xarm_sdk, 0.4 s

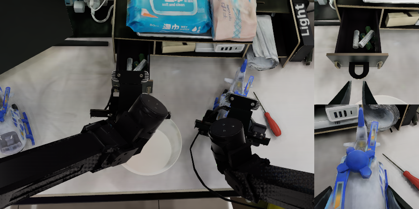R 362 -242 65, 84 -27 -48, -31 -95 0, 69. L 384 3 111, 81 -4 -59, -5 -100 -1, 15. Camera -5 -2 849, 45 -6 -89, -4 -100 5
right.set_servo_cartesian([362.4, -242.0, 65.1, -179.8, -61.4, -18.2])
right.set_gripper_position(670)
left.set_servo_cartesian([384.4, 2.8, 110.6, -179.2, -54.1, -3.7])
left.set_gripper_position(148)

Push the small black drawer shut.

right.set_servo_cartesian([356.6, -240.2, 66.3, -179.7, -61.4, -18.2])
right.set_gripper_position(850)
left.set_servo_cartesian([422.0, -0.9, 99.0, -179.3, -54.0, -3.6])
left.set_gripper_position(157)
